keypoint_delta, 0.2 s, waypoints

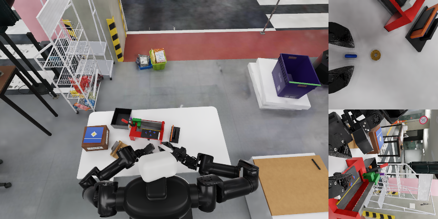R -25 1200 480, -79 21 58, 59 0 81, 30. L -78 1403 465, 51 82 25, 45 -1 -89, 37. Camera 1424, 0 84 55, 100 0 0

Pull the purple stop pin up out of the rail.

R483496512505504507501505498 L484465503506495514494493518
